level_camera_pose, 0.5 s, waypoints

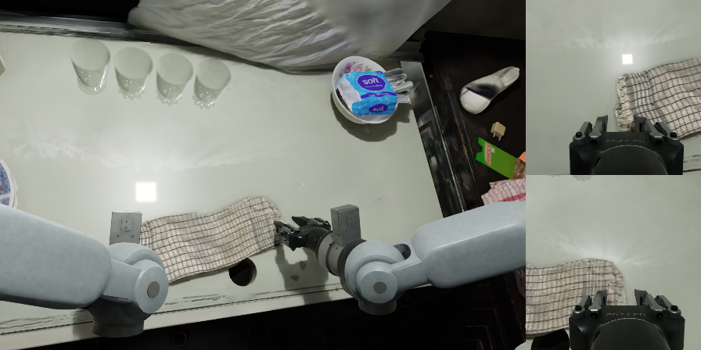R 332 838 230, -15 86 48, 96 0 30, 42. L 7 840 130, -1 97 25, 100 0 3, 41. Camera 868, 30 89 35, 95 -32 0
R583710308485586548596500530042 L502710282499597525600500503041

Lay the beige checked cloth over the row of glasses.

R583713308485587548595501530041 L502713283499597525600500503041
